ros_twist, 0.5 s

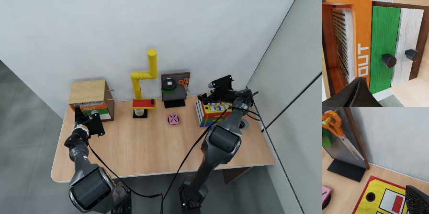R 427 -291 185, 65 40 -65, 42 -90 -13, 99. L 353 304 179, 86 16 -49, -49 -8 -87, 0. Camera -118 -34 916, 55 -2 -83, -7 -100 -2

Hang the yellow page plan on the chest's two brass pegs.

right_twist: {linear: {x: -0.026, y: -0.083, z: 0.000}, angular: {x: -0.39, y: -0.04, z: 0.15}}
right_gripper: {position: 0.099}
left_twist: {linear: {x: 0.002, y: -0.001, z: -0.001}, angular: {x: 0.00, y: 0.01, z: 0.00}}
left_gripper: {position: 0.000}
